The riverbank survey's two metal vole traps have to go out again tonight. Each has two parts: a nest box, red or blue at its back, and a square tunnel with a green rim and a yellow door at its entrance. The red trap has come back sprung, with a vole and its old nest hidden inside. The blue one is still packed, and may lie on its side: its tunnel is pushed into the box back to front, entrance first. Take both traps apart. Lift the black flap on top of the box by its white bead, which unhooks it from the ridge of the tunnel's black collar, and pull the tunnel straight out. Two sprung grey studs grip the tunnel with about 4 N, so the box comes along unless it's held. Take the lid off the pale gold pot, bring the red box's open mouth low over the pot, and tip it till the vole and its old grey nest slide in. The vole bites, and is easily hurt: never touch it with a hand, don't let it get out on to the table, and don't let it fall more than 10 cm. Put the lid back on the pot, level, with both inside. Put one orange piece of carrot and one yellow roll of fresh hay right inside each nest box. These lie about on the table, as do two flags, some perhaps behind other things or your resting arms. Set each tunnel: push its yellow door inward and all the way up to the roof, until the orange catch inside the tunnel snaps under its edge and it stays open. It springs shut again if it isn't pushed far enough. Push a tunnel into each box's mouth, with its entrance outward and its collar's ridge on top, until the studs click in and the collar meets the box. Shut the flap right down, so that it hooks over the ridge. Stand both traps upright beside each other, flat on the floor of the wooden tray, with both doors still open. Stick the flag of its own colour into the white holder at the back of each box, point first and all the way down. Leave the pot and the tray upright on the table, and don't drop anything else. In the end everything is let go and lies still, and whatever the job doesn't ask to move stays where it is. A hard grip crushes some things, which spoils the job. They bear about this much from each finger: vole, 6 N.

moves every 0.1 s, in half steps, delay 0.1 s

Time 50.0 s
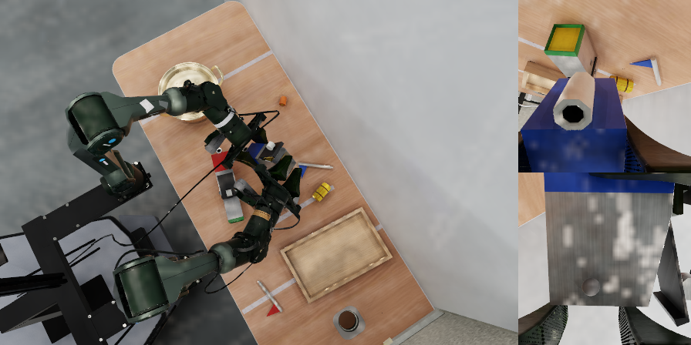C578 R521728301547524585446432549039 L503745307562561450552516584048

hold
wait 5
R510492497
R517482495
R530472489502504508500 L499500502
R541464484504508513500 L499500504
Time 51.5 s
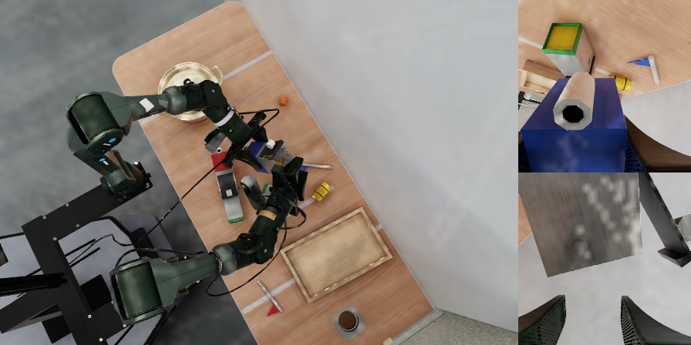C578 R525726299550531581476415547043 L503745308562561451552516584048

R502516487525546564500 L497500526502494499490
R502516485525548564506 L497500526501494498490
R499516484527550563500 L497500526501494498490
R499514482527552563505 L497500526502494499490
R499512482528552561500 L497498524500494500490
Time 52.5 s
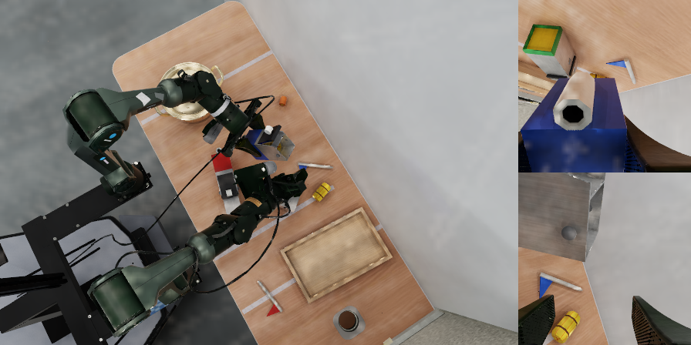C578 R522735295561555557568427497061 L502744316567560456545515588048

R503498482532562545500 L497498526501494498490
R501498481531564543505 L497500526502494499490
R501500481531566541500 L498498523502494499490
R501502481528566538505 L498498523501494498490
R501504481526566538500 L497500524501494498490
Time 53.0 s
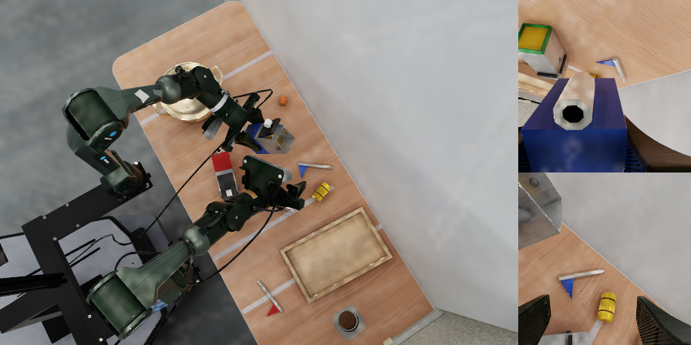C578 R520738292563565543577458452068 L502744320569560459542514590048

R497512482526570538500 L497500524502494499490
R492518481524570539500 L498500523500494500490
R488522481521572538500 L498498523499494498490
R486524481519572536500 L498498523501494498490
R482528482516574535500 L498498523501494498490
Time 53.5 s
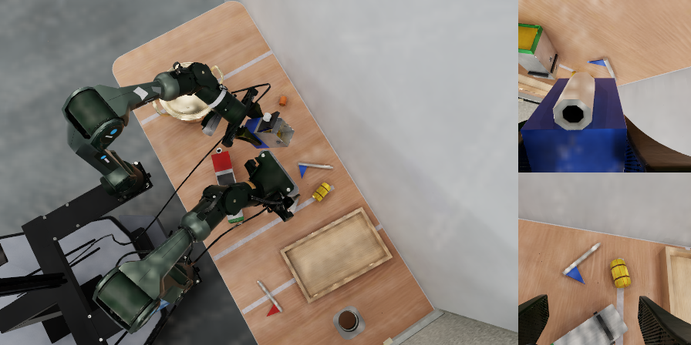C578 R517741290560576525552487415070 L502744324570560461538514591048

R478530483514576533500 L498498521499494498490
R475532484511578532500 L500498523499494498490
R471534486509578531500 L500498523502494499490
R465534487504578528500 L500496521
R461536486501576527500 L498496521501494498490
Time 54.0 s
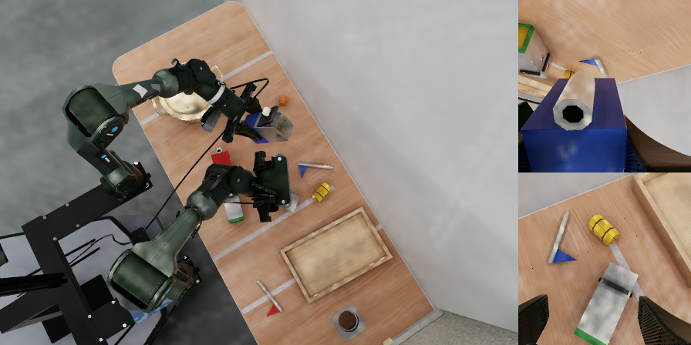C578 R512749288549587504503504400070 L502744327572560464536513592048

R465530487498564521500 L497498520
R471522487497550518500 L496500516
R483510492497530511500 L497500511
R492500494497514505500 L498500509
R498496494496506501500 L500500506
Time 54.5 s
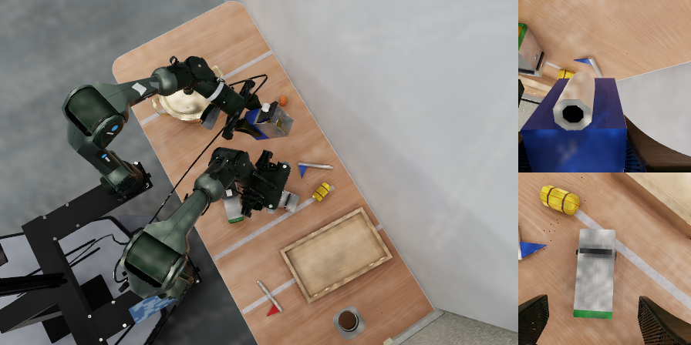C578 R506755288536593490466503406070 L501743329572560465534513593048

R501494496 L500500506
R501494496 L500500506
R501494496 L499500504
R501496496
R501498498
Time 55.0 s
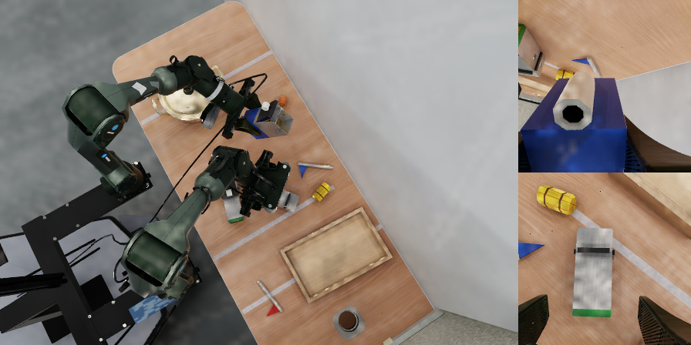C578 R506754287536593488465502406070 L501743330573559466533513593048

hold
hold
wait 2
R508510498
R514522498
R524544497
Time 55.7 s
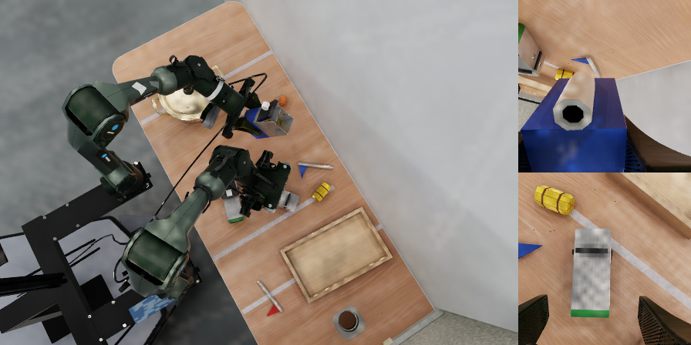C578 R506755287535593487464500407070 L501743330573559466533513593048

R534562494500502500500
R535568492
R533568491
R526556488
R522546489
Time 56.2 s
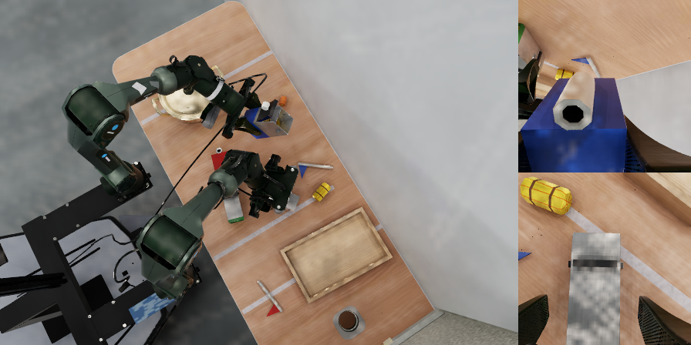C578 R511766287535593486464500407070 L501743330573559466533513593048

R514532490
R510522491
R506514492
R504508493
R502506493
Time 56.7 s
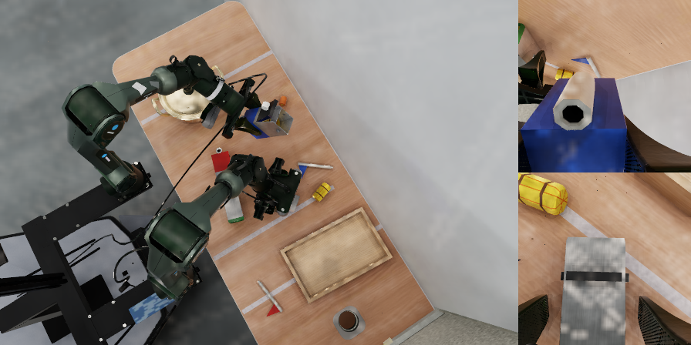C578 R514771286535593487464500407070 L501743330573559466533513593048

R500506494
R500506494
R500506494
R500504494500502500460
R501502496500502500460
R501502498500500500460
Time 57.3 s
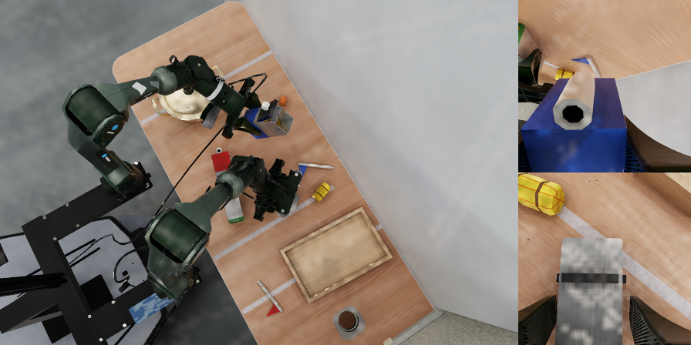C578 R514771286535593486464500407049 L501743330573559466533513593048

R500502500500500500460
R499502498500500500460
R500500500500500500460
R499502498
R499502498
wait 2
R499488498
R501474498
R501454496500492500490 L498502499504504499490
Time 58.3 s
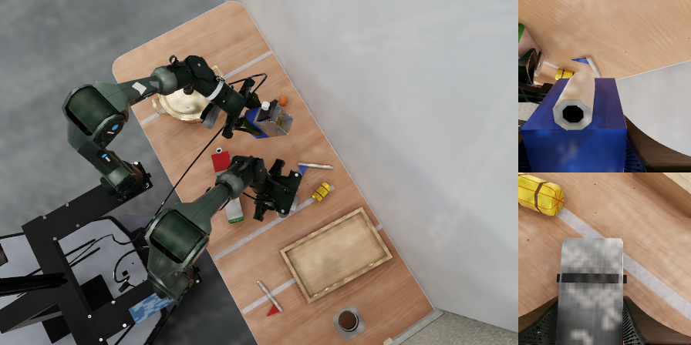C578 R514771286535593486464500407042 L501743330573559466533513593048

R498434494501486502490 L497504497508510498490
R497432488499464502490 L494512493517526493490
R497440482497446505490 L493520492526538488490
R495450476495430504490 L494520495533544486490
R493458477494422502490 L499516498537546485490
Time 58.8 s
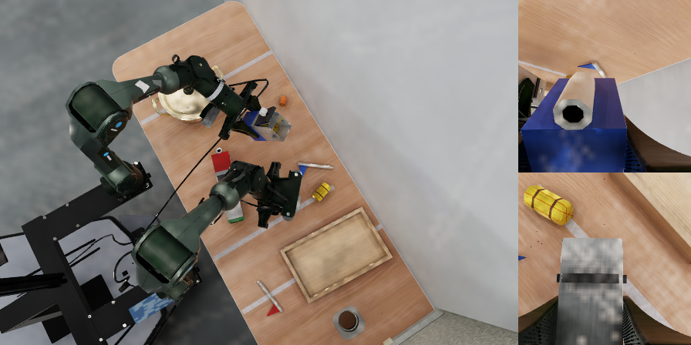C578 R514762281535593491483497401042 L500746328570559460546504588048

R492460481494418495490 L506512498535544486490
R492458481495418491490 L510510497534542488490
R492458481494418485490 L520510490535542490490
R495458483494418479490 L528510481535544492490
R493458483491420476490 L541510467538548493490
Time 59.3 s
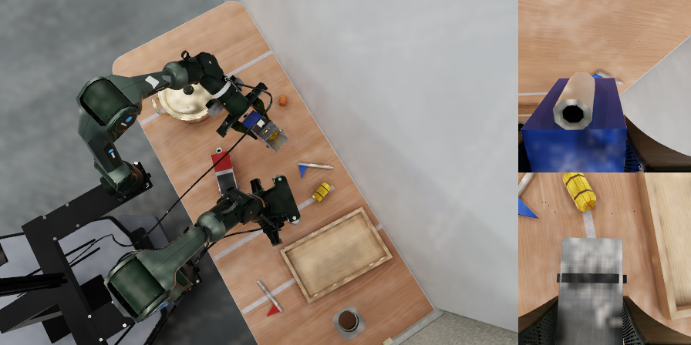C578 R511756273538592505538490408042 L502749328563563455569481570048

R494458485490422472490 L548512457540552495490
R494460485487426468490 L555512440546558493490
R496460487486430465490 L561514430548562492490
R497462488486438465490 L562514419549564488490
R500462492486446467490 L563514415548564486490
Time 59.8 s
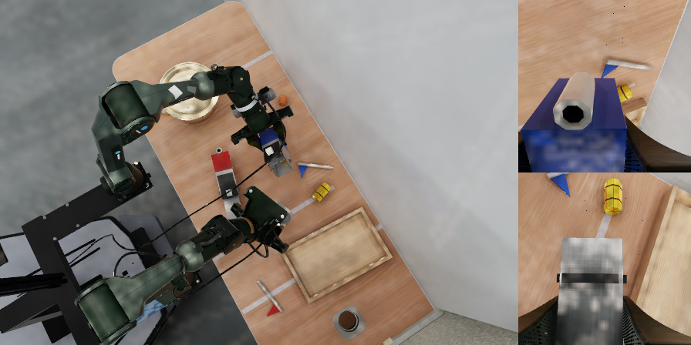C578 R509752266546587517575471441042 L512752316547573450588464530048

R501466498490458472490 L552510427540554486490
R502470501493470477490 L543506442532544489490
R504474507499482484490 L529502471522524491490
R507476510503492489490 L519498492514510492490
R508478512506496492490 L512496505508502493490
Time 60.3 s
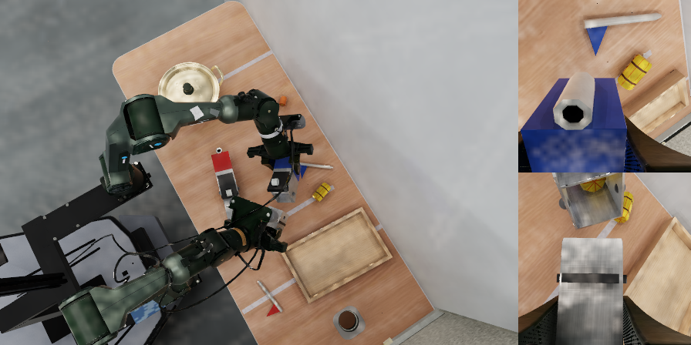C578 R508750263552583521583457464042 L519754302534580451590458493048

R508478512507498494490 L512494507507500494490
R508478512508498493490 L510494507507500494490
R508478514508498493490 L510494507507500494490
R508480512507500494490 L510494505505500496490
R507486508 L509494502
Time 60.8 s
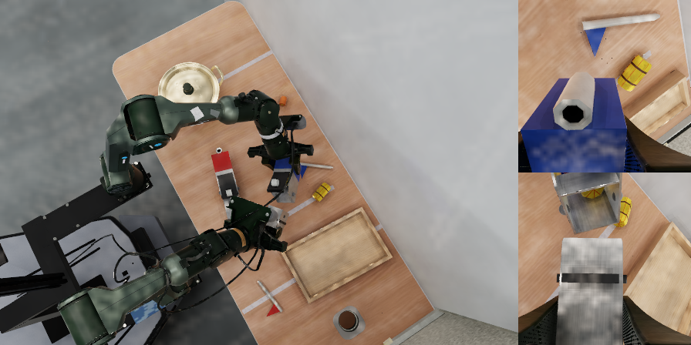C578 R508749264553581523582456464042 L520754303534581452590457491048

R506488507 L506496500
R504492505
R503494503
hold
hold
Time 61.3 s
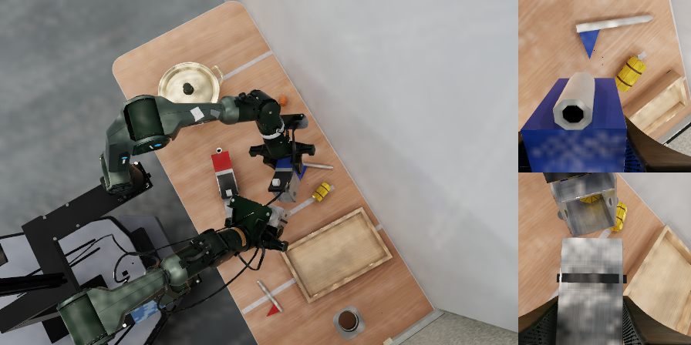C578 R509748264555580524581456463042 L521754303535581453589456490048

hold
hold
hold
hold
hold
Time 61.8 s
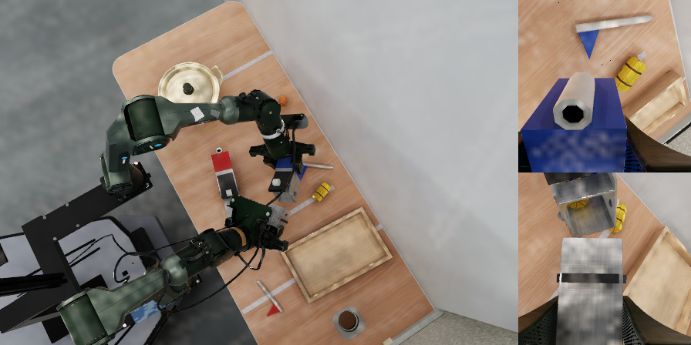C578 R509747265555580524581455463042 L521754303535581453589456490048

hold
R503496512
R509492522498500501490
R511494530
R510502528
R506508515495502506490
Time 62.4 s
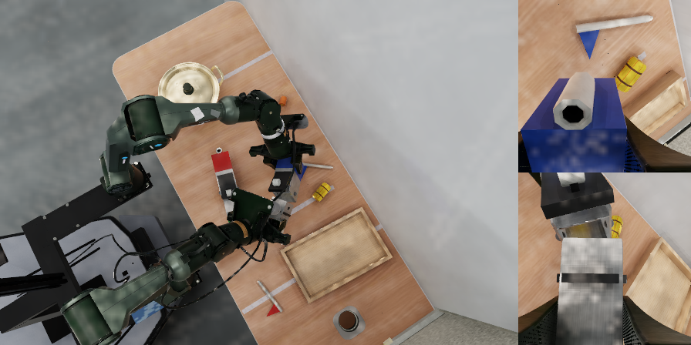C578 R511745269556579525581454463042 L521754303535581453589456490048

R501510504495502506490
R489518497495502506490
R478526496495502504490
R482524495
R485522492495502504490
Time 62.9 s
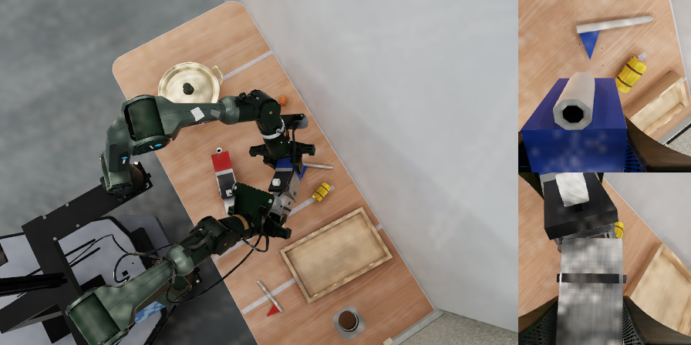C578 R511745271556579524581454463042 L521754303535581453589456490048

R491514492
R493514492
R499526488
R506540486
R505536488
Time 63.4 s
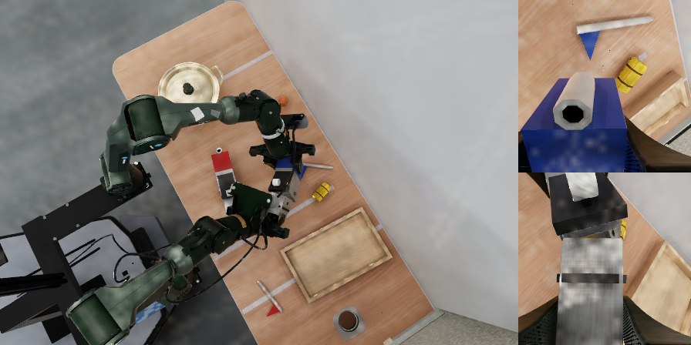C578 R510747271556579524581454463042 L521754303535581453589456490048

R501528489
R500518492495498506490
R500516492493498506490
R500512494488496508490
R501506498486494508490
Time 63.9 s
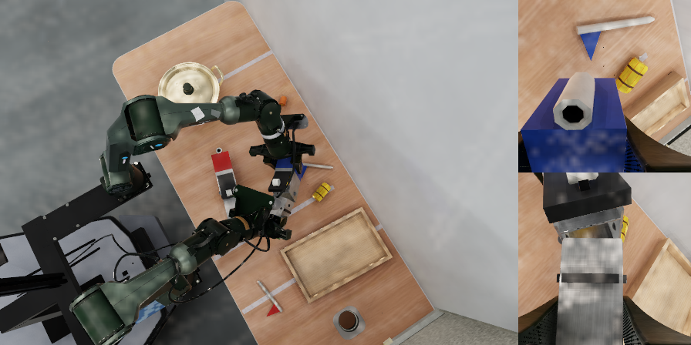C578 R511749271556580524581454465042 L521754303535581453589456490048

R502504499482492509490 L499496498
R500504500482492509490
R498504501482492509490
R496504501482492509490
R496504501484494511490
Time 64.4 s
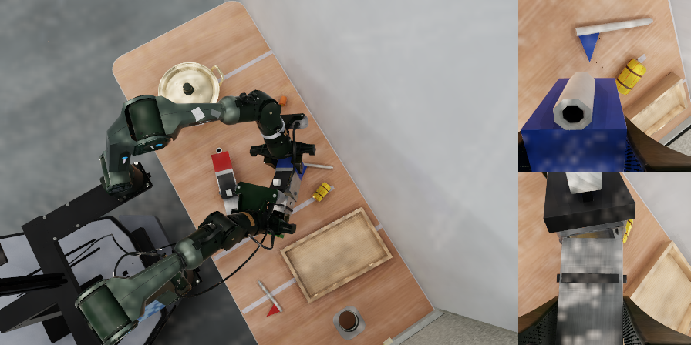C578 R513748271552583519584453474042 L521754303535581454589456490048

R494504500486494510490
R495504504488492508490
R498504507488490508490
R498504509488490508490
R499504511486488510490
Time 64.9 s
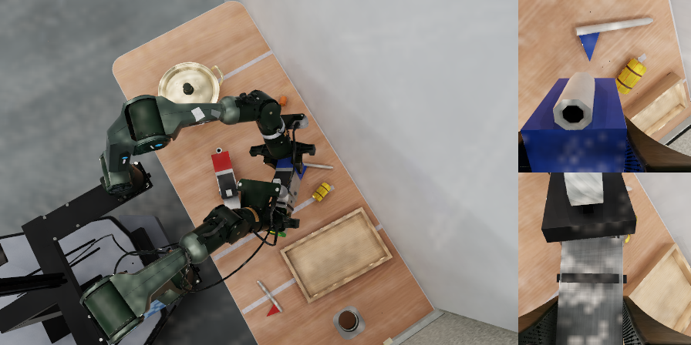C578 R513747272549586515587454481042 L521754303535581454589456490048

R497504511486488510490
R498504513486488508490
R500506521492488507490
R502506529497490505490
R504508534501490502490
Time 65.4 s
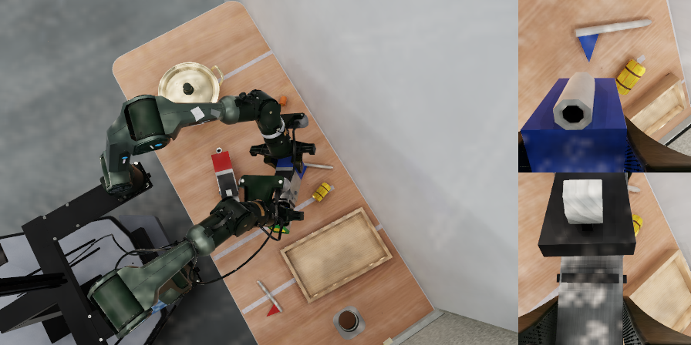C578 R515747274545589511589456489042 L521754304536581454589455491048

R503506541502490501490 L496500495
R502504537501494502490 L496500493
R501502533497496503490 L497498488
R499500532492498502490 L496498487
R499496532490500503490 L496498487
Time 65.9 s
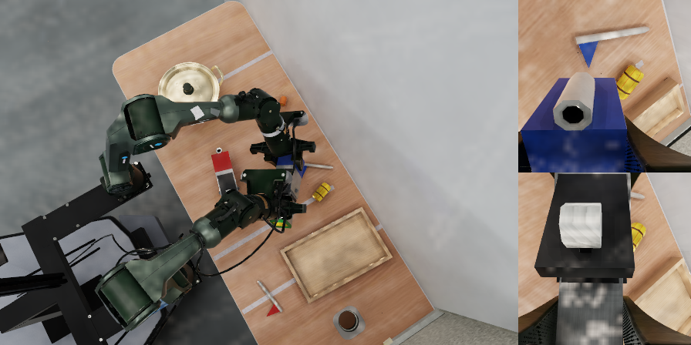C578 R516748277543590510590458492042 L521754305536582455589455491048

R501492527488502501490 L497500490
R502490529490502501490 L500500492
R500490515494502500490 L498500492
R497490505498502499490 L498500492
R496492499 L498502494
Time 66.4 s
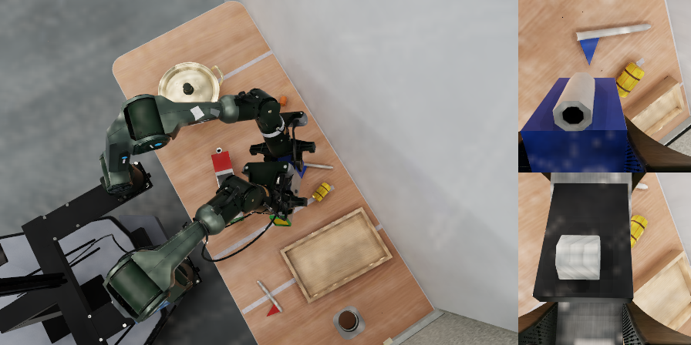C578 R516746278542591499591458493042 L521754304536581454589456492048

R494492493 L499502496
R495494497
R499496502 L500502506
R500496506 L501502510
R500498508 L501504510
